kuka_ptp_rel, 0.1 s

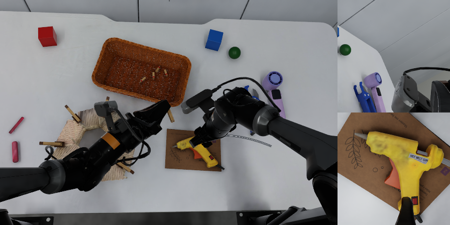R joints 28 95 -50 -5 48 -1, 248 -172 112, 4 0 -100, 54 -84 2, 54. L joints -58 93 -29 -14 -59 -48, 264 -29 270, 69 -72 -7, -35 -42 84, 6. Camera 3 7 862, 38 -8 -92, -2 -100 7

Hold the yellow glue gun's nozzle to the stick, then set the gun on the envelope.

R: PTP_REL {A1 0.19, A2 0.08, A3 -0.36, A4 0.48, A5 0.68, A6 -0.20}
R: GRIP(53.2)
L: GRIP(0.0)
